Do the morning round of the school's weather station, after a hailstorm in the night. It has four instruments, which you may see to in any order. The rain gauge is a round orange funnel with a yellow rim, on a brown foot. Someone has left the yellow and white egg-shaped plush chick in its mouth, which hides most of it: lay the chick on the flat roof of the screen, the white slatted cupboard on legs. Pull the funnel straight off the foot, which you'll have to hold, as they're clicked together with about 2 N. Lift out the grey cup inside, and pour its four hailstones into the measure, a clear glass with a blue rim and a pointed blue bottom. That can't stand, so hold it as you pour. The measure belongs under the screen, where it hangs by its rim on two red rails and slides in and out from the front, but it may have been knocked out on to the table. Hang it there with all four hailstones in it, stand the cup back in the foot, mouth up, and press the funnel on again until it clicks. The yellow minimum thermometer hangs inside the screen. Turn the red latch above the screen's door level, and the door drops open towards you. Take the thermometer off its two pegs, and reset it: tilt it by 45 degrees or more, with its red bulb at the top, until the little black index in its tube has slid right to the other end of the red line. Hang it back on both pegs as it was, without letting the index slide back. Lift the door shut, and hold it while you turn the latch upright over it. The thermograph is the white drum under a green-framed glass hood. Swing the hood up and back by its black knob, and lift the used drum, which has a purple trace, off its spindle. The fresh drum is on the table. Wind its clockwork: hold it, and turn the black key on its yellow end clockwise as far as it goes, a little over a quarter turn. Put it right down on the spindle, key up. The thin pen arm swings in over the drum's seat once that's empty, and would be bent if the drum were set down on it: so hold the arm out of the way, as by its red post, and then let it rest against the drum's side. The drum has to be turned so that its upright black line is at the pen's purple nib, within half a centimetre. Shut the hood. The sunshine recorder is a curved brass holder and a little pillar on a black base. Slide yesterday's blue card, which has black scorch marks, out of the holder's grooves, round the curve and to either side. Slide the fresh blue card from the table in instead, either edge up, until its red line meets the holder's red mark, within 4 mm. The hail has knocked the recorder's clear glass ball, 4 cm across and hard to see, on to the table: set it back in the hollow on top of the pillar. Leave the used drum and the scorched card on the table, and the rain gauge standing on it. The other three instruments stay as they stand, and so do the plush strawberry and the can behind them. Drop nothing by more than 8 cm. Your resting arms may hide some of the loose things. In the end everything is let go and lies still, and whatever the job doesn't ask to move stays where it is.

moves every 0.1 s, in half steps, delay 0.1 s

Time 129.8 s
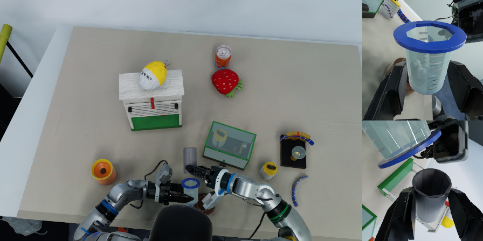C564 R504729320419540542448418477039e573722272 L506745303599510493502432427043e432735272

R504490525419504506490 L453490546509480505490
R506500500424510514490 L460494560517464511490
R511506483430520521490 L464496572522454517490
R515510467435526525490 L470496574525450518490
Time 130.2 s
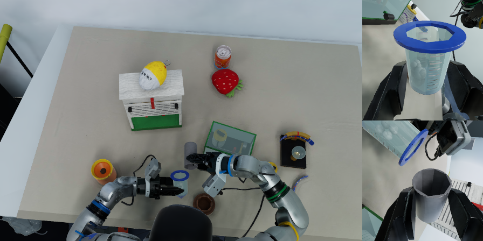C564 R505729323418553524451415518039e572716280 L499746310598516507516436425043e429732271

R513506464440528524490 L471494577525450520490
R514502463443530526490 L469496576525448520490
R513500464443530526490 L469496576526448521490
R513498466445530528490 L468496573526448521490
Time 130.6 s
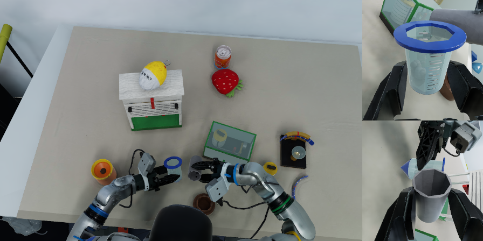C564 R508734316416551519467425557039e575718272 L494746323589525538545449427043e429733268

R512500468445530528490 L467496575526448522490
R515502467445530526490 L466498575526448522490
R515502467443530526490 L466496575526448522490
R514502469443530526490e509496452 L467498571526448522490
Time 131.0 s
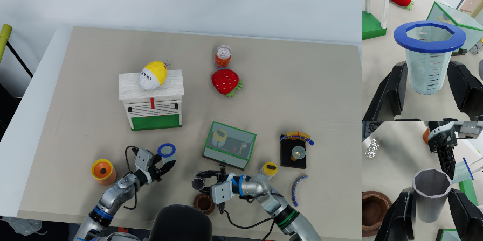C564 R510737309413545518490447584039e578717263 L489747335569528566572465439043e432737268

R514502469443530526490e507496452 L467498571525448524490
R514502469446530525490 L467498571525448524490
R516502470449530523490 L465500570523448524490
R510500478461524519490 L466500568523448524490
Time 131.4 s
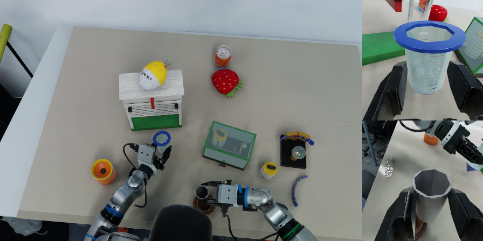C564 R513740302410540519512481597039e579717255 L484747347542525587590482461043e439741270

R507496488471518515490 L466500568522450526490
R503492497488508510490 L471500553519460522490
R502492501494504504490 L477500538515470516490
R501492503 L486496520509484510490
